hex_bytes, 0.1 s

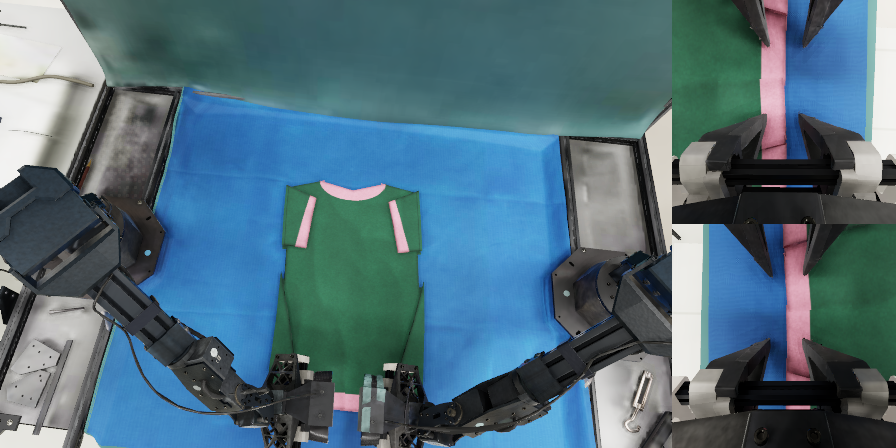R 73 834 15, -54 84 5, 8 -1 100, 35. L -19 834 25, 55 84 -4, -7 0 -100, 35. Camera 852, 2 92 40, 100 -2 0

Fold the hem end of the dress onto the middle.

8027F780180A802805FFF8018107FF800800800FFF
